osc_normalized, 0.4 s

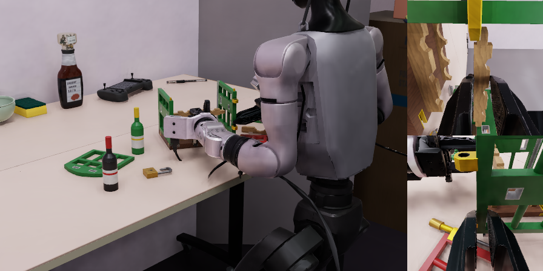R 256 -40 61, 48 84 -26, 86 -50 -2, 10. L 321 47 80, 86 -51 -1, 1 -1 100, 15. Camera -585 954 466, 66 -68 -32, -72 -69 0

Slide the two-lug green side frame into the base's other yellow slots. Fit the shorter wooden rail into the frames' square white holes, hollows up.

[-0.001, 0.000, -0.002, 0.000, 0.000, 0.000, 1.00, 0.032, 0.055, -0.004, 0.000, 0.000, 0.000, 1.00]
